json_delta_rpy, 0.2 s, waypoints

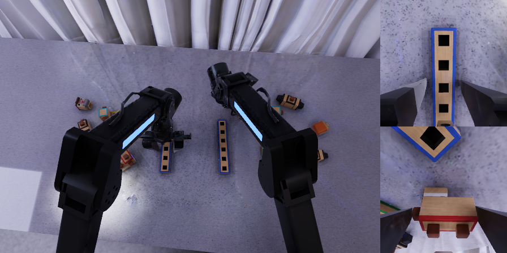R 548 -151 33, 34 -35 -87, 71 71 -1, 82. L 387 93 14, -18 1 -98, 0 100 1, 52. Camera 150 -6 709, 42 3 -91, 2 -100 -2

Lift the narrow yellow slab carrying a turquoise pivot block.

{"right": {"position": {"x": 0.9, "y": -1.0, "z": 0.9}, "rotation": {"roll": 0.0, "pitch": 0.1, "yaw": 0.0}, "grip": 1.00}, "left": {"position": {"x": 1.1, "y": 0.2, "z": 1.3}, "grip": 0.63}}
